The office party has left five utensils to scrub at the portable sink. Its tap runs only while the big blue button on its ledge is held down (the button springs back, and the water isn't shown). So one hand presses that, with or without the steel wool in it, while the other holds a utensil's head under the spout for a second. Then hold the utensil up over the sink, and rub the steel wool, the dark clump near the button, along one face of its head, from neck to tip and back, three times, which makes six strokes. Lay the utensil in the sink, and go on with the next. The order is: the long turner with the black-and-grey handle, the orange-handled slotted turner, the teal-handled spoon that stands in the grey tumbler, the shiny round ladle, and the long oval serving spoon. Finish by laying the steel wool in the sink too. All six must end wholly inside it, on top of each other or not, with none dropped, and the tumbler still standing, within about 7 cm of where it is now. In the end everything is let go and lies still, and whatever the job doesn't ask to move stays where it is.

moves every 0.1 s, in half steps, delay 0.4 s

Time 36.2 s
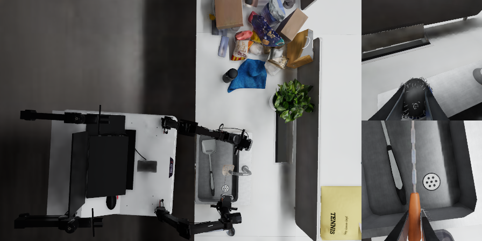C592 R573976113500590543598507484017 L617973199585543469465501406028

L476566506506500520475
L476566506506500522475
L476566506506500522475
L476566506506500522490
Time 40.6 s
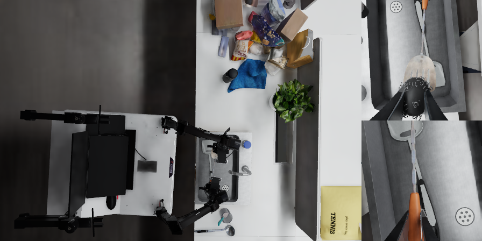C592 R555977141500591542598507484017 L566956190497588453401502510026

L498500496
L498498496
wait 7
L496520476504506508490
L493542452506512516490
L487556440508516522490
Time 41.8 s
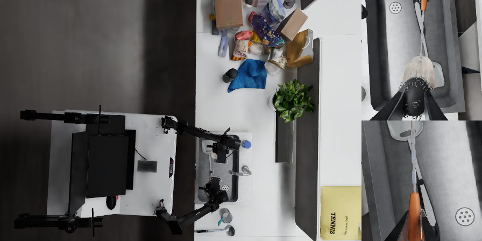C592 R555977141500591542598507484017 L565956189496588453401501511026

L487554442510516522490
L493546462508512516490
L494542482506506510490
L498534500
L502532506
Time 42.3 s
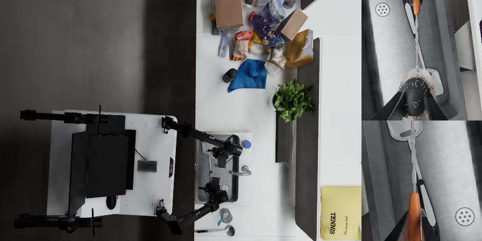C592 R555977141500591542598507484017 L564966178480588457403488521026

L504520508
L504506512
R498496502 L507494534502492498490
L509484556502486496490
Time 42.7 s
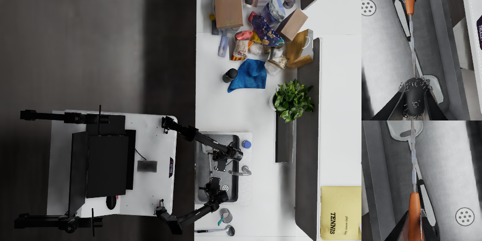C592 R555977141501591542598507484017 L563972177475588459404484522026

L511478574504482494490
L511478576506482492490
L509484566506484494490
L507488558506486494490
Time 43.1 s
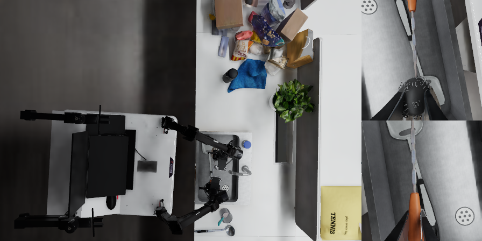C592 R555977141501591542598507484017 L564970182479587455403484516026

L503498536508492496490
L502504518508498498490
L498516492508506502490
L494522474506512504490
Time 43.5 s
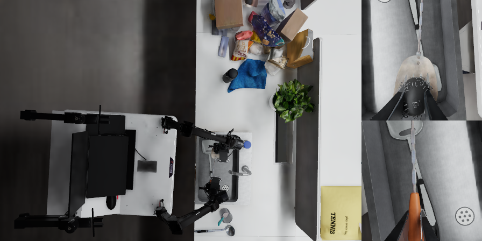C592 R555977141500591542598507484017 L566966191485587453401487507026

L491530454506518504490
L491532446506520504490
L491532448506518502490
L493530454506516502490
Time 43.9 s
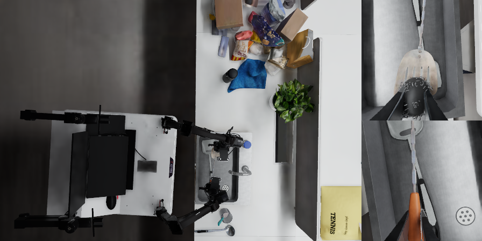C592 R555977141500591542598508484017 L565968188482587455402486510026

L498520472504510500490
L500516488506506500490
L502504514506498500490
L505498532506494498490
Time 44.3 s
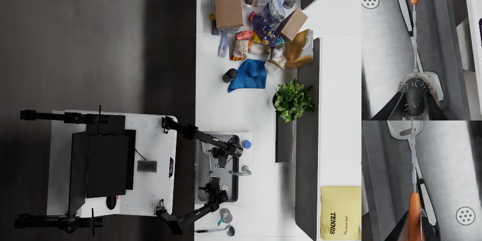C592 R555977141500591542598508484017 L563973177475587458404483521026

L507490554506488498490
L511484572506482496490
R502502494 L511484580508480494490
R502502492 L509486578508480494490
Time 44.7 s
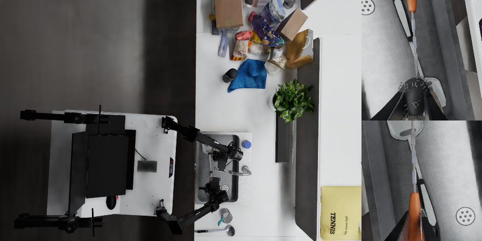C592 R555977141500591542598507484017 L563973177474587457404482522026

R502502494 L509490562508486496490
R502502494 L507494548508488496490
R500502494 L502504522508498498490
R500502496 L498510504508504500490
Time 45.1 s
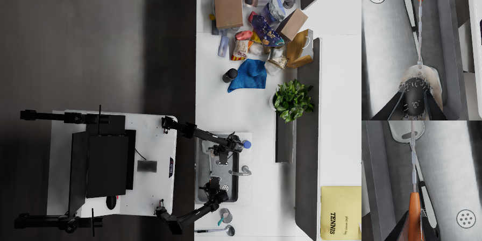C592 R554977142500590543599508485017 L565969188481587454402484510026

R500502496 L494518478506510502490
R500502496 L493526460506516504490
L491530446506520502490
L491530444506520502490
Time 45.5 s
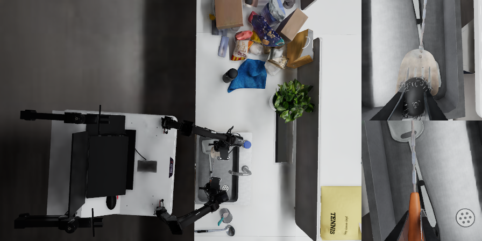C592 R555976141500590543598507484017 L566968193484587454401485506026

L493526452504516502490
L495524462504514500490
L498516484504506500490
L502508502
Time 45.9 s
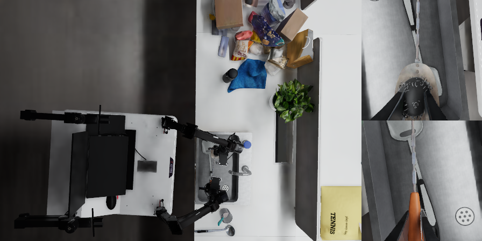C592 R555977141500591542598507484017 L564973180475587458403482519026

L506498526504494498490
L507494544504490498490
L511488566506484498490
L511484578508480496490
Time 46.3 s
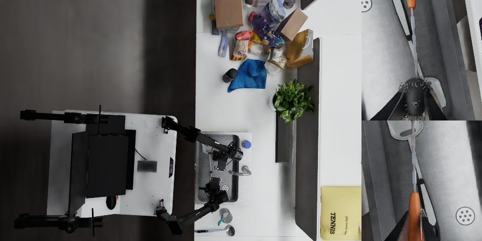C592 R555977141500591542598507484017 L563975176473587459404481523026

L509486576508482496490
L507488570508482496490
L505496552508488498490
L503500536508494498490
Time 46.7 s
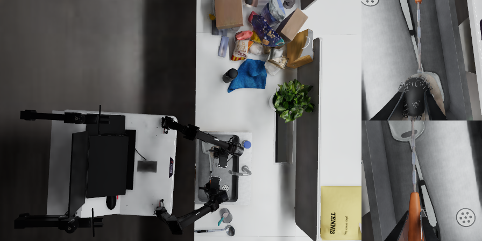C592 R554977141500590543599507484017 L565972186478587455402482512026

L498508506508502500490
L494514486508508502490
L491520466506514502490
L489526450504518504490
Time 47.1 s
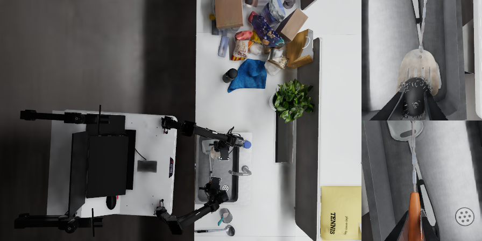C592 R555977141500591543598507484017 L566970193482587454402483505026

L489528442504520502490
L491528440504520502490
L495520460504514500490
L498514480504508500490
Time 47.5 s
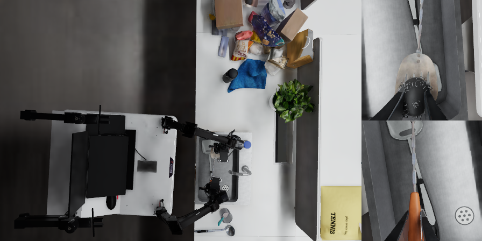C592 R555977140501591542598507484017 L565973186477587457403481512026

L500508498
L500506504
L500504506
L500504506
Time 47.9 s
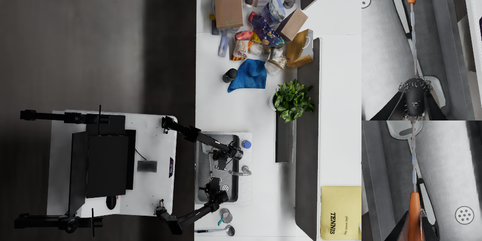C592 R555977141500591542598507484017 L563976177472587459405480522026

L500504506
L500504506
L500504506
L500504506
L500504506
L502504506
L500504504
L500504504
L500504504
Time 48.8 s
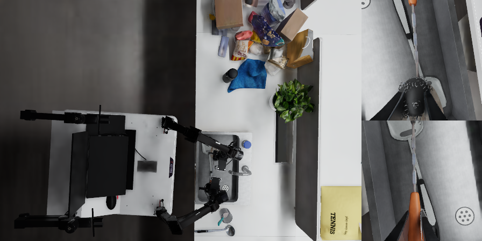C592 R555977141500591542598507484017 L563977177472587460405480522026

L502482504
L502462502
R522516484500504494490 L520448506496484494490
R547532465498508490490 L538446513488468490490
R573548447500512484490 L562456521480450484490
R585558441502514480490 L576466521474440480490
R577570449504512482490 L582476519472438478490
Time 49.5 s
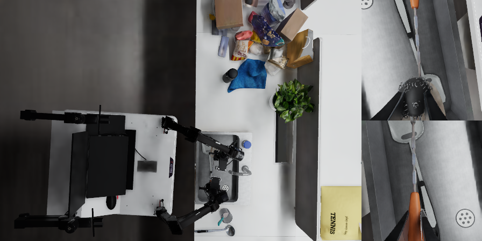C592 R557977140502590545598506483017 L566971178476588460403482518026

R569578457504510484490 L584474517470438476490
R544580475502506490490 L586470519470438474490
R528576484500504492490 L588468519470440474490
R512554494 L590468521470440474490
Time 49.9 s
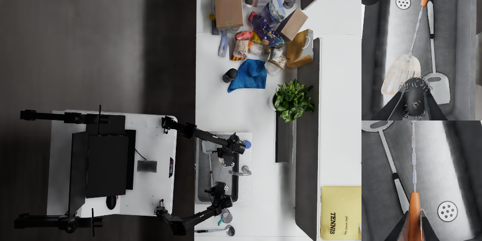C592 R570987131514588546597497475017 L576968184499586449401492488026

R506536496 L590470525472438474490
R502518496 L592474529474436472490
R500510496 L591476531474436470490
R498508496 L591480533474436470490
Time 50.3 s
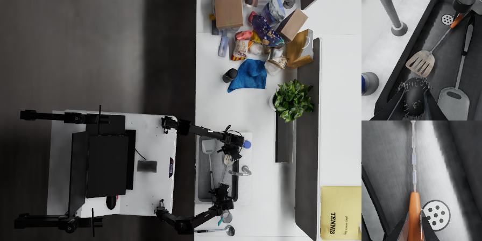C592 R576999128520586547596494472017 L592966189535575444415501448026

R498508496 L591482533474436470490
R498508496 L582482529476444472490
R496508494 L570488525478452476490
R496508494 L542486513486474484490
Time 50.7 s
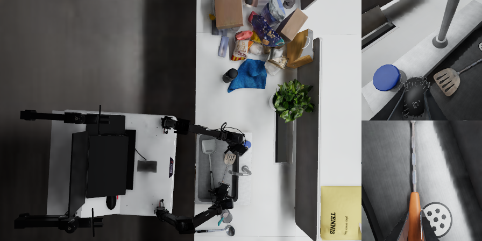C592 R576999128521586548596493472017 L606967196566561456442504418026

R498508496 L522480504492488488490
R498508494 L508480498494498492490
R496508494 L506482498496500492490
R496508496 L506484498496500494490
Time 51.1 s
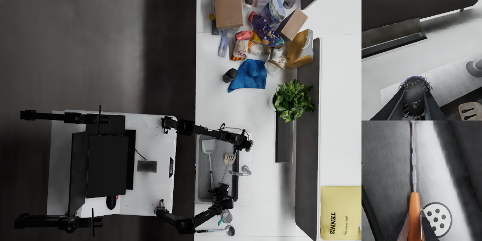C592 R576999128521585548596493472017 L616968200580552470465501406026

R496508494 L506484496498500494490
R496508494 L504482496498500494490
R496508494 L506482498498500494490
R496508494 L506484498498500494490
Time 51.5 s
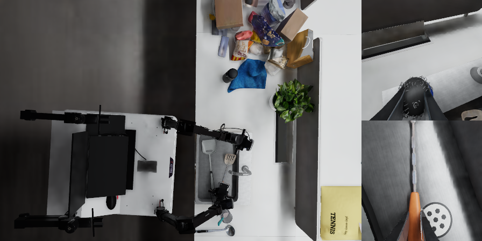C592 R576999128521585548596493472017 L616968200581551471466501406026

R498508496 L506482498496500494490
R498508494 L506482498496500494490
R498508496 L506482498498502494490
R498508496 L506482496498502494490
R498508496 L504482494498502494490
R498508494 L504482496496502494490
R498508494 L506482496496500494490
R498506496496502500524 L504482496496502494490
R498506496496502502524 L506482496498502492490
R498506494496502502519 L506484496498502492490
R494506494 L506482496498500492490
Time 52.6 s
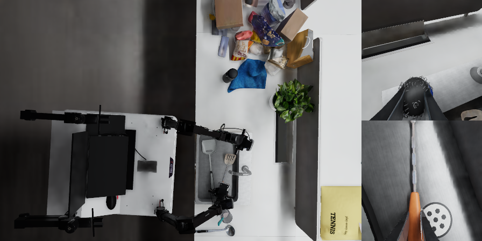C592 R576999128521585548596493472019 L616968200581551470465500406026

R496506494 L504484496496500494490
R496508494 L504484498498500494490
R494508494 L504484498498500494490
R494472490 L506484498498500494490
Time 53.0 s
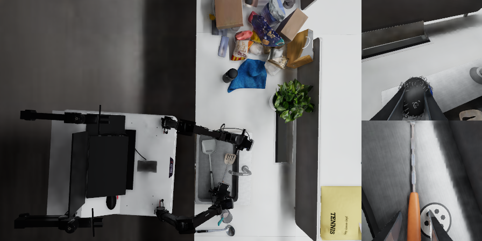C592 R576999128521585548596492472039 L616968200581551470465500406026

R492436486496504504500 L506484498498500494490
R494390482496506502500 L504484498498500494490
R496364478496508500500 L504484498498500494490
R488360476494508504500 L506484498498500494490
R484362474494508508500 L506484498498500494490
R481368468494512510500 L504484498498500494490
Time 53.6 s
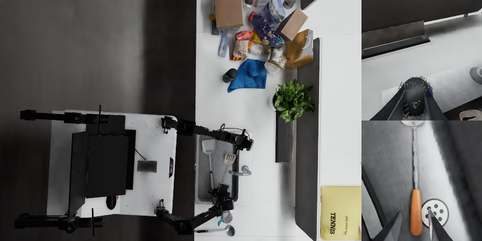C592 R576988127522586547595492471039 L616968200581551470466500406026

R479372460494518512500 L506484500498500494490
R473390434490534516500 L506484498498500494490
R467410411488548522500 L504484498498500494490
R464450387484562530500 L504484498498500494490
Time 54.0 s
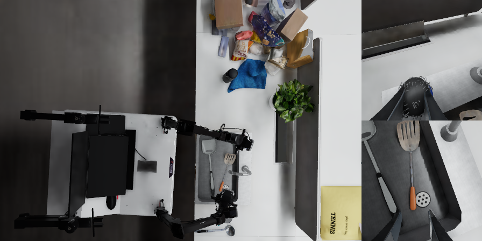C592 R577964124523586545594493467039 L616968200581551471466500406026

R462474379484570530500 L506484498498500494490
R462500377482570530500 L506484498498500494490
R464512379484570528500 L504484498498500494490
R466528389484564524500 L504484498498500494490
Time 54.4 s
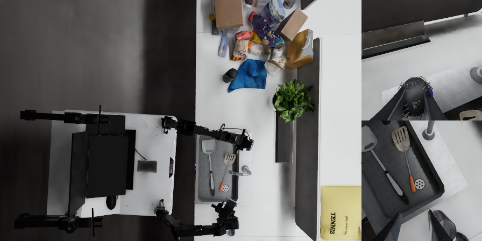C592 R573944110526590535583498444039 L616968200581551471466500406026

R468542397486558522500 L504484498498500494490
R475546416488546518500 L506484498498500494490
R483538430488538512500 L506484498498500494490
R489518458492522506500 L504486498498500494490
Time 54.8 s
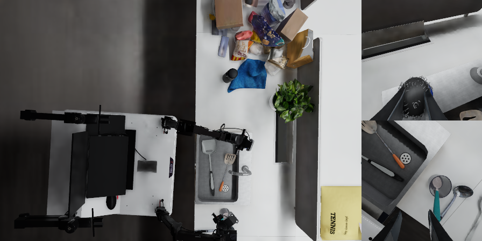C592 R568946088520597516552503415039 L616968200581551471466500406026

R494504480494510500500 L504486498498500494490
R496496494 L504486498498500494490
R496496496 L504486498
R496496496 L504486498
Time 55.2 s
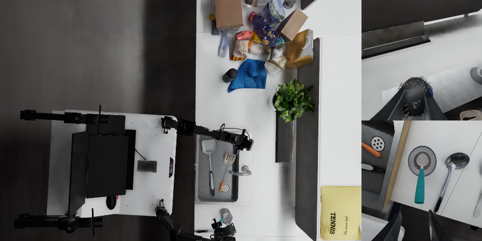C592 R565954076513599507530502405039 L616968200581551471466500406026

R496498494 L504486498
R496498494 L504486500
R496496494 L504486500
R494496494 L504488498
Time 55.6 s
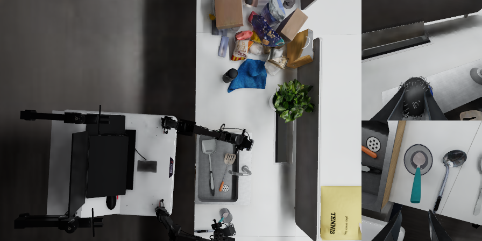C592 R565954076514599507530502405039 L616968200581551471466500406026

R494498494 L502490498
R494498494 L502490500
R496496494 L502490500
R496496494 L502490500
R496496494 L502490498
R496496494 L502492498
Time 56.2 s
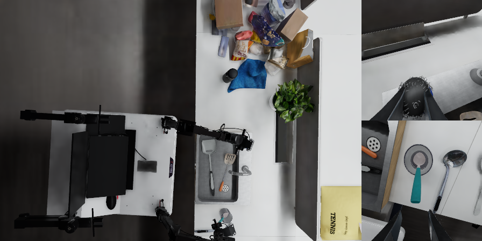C592 R565954076514599507530502405039 L616968200581550470466501406026

R496496494 L500494500
R496496494 L500494500
R496498496 L500494498
R496498498 L500494498
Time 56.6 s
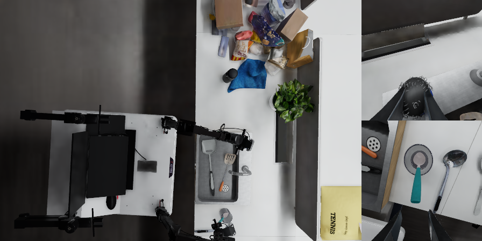C592 R565954076514599506530502405039 L617967200582549470466501406026

L502494500
L502494500
L500496500
L500494500
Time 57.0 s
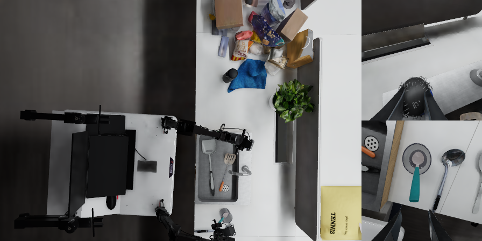C592 R565954075514599505530501404039 L617967200582549470466501406026

L500494498
L500494498
L500496500
R502522504500506504500 L502496500
R502542508498510508500 L502494500
R514556510498510506500 L500494500
R524558508498508502500 L500494498
R530560506 L500494498
R532558507 L500494498
R530548504 L502494500
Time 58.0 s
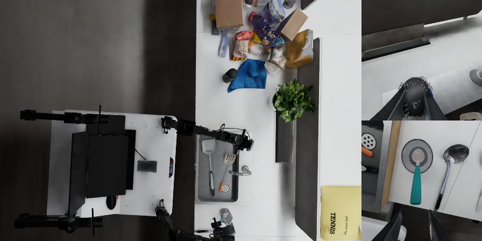C592 R564959076511599504525501403039 L617967200582549470466501406026

R526542502 L502494500
R516526500 L500496500
R508512500 L500496500
R504506500 L502496500
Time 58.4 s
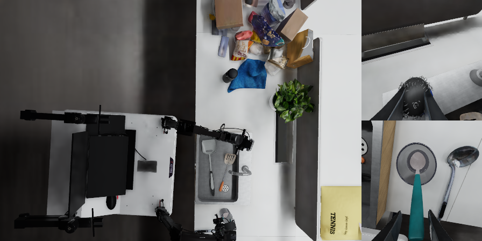C592 R569970078511599503524500403039 L617967200582549470466501406026

R502504500 L500496500
R502504500 L500496498
R502506500 L500496498
R502506500 L502496500
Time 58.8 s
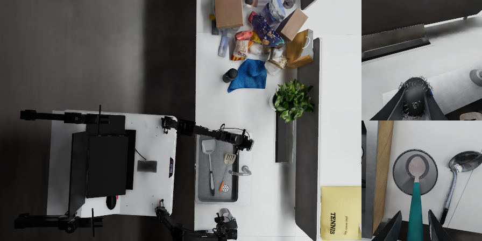C592 R570972078511599503523500403039 L617967200582549470466501406026

R502504500
R502504500
R502504500
R502504500
R502504500
R502504500
R502504500
R502504500
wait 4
R500500500500500500461
R500500500500500500461
R500500500500500500475
R500500500500500500484
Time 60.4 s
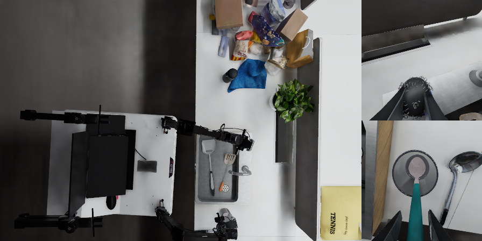C592 R571972078511599503523500403039 L617966200582549470465501406026

R500500500500500500484
R500500500500500500484
hold
hold
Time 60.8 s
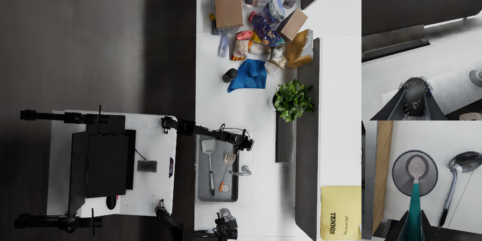C592 R570971078511599503523500403017 L617966200582549470465501406026

R492478500502500496490
R486454498502500492490
R476424496504500486490
R472406494506500482490
R470402496506498482490
R468404497506498482490
R472408508508492482490
R476412518510486480490
R497446556518466478490
